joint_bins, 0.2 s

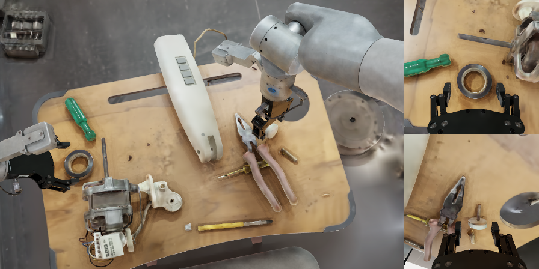R joints 70 14 -115 -50 101 64 -1, 423 -144 43, -17 -1 -98, 56 -83 -9, 47. L joints -48 45 90 -45 -37 -21 -54, 422 260 36, 8 -66 -74, -99 -12 0, 69. Camera 145 47 991, 28 -6 -96, -19 -98 0

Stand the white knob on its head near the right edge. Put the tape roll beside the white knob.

126 121 116 139 131 122 135 154 130 120 128 136 129 127 130 255
